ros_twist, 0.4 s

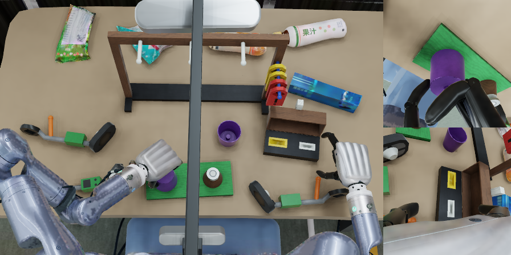R 321 -327 132, 40 55 -74, 90 -8 42, 83, tips -15 73 148, -24 142 153, -27 73 96, -43 81 86, -57 79 69. L 281 75 71, -26 -25 -93, 70 -72 0, 54, tips 24 79 133, 44 122 147, 37 72 86, 53 78 76, 67 77 62. Camera -72 0 1278, 38 0 -93, 1 -100 0

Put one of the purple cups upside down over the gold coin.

right_twist: {linear: {x: 0.000, y: 0.000, z: 0.000}, angular: {x: 0.00, y: 0.00, z: 0.00}}
right_gripper: {position: 0.088}
right_thumb: {thumb_x: 0.000, thumb_y: 0.000, thumb_z: 0.000}
right_index: {index_x: 0.000, index_y: 0.000, index_z: 0.000}
right_middle: {middle_x: 0.000, middle_y: 0.000, middle_z: 0.000}
right_ring: {ring_x: 0.000, ring_y: 0.000, ring_z: 0.000}
right_little: {little_x: 0.000, little_y: 0.000, little_z: 0.000}
left_twist: {linear: {x: 0.002, y: 0.000, z: -0.019}, angular: {x: 0.00, y: 0.01, z: 0.00}}
left_gripper: {position: 0.077}
left_thumb: {thumb_x: 0.000, thumb_y: 0.000, thumb_z: 0.000}
left_index: {index_x: 0.000, index_y: 0.005, index_z: 0.001}
left_middle: {middle_x: 0.000, middle_y: 0.000, middle_z: 0.000}
left_ring: {ring_x: 0.000, ring_y: 0.000, ring_z: 0.000}
left_little: {little_x: 0.000, little_y: 0.000, little_z: 0.000}
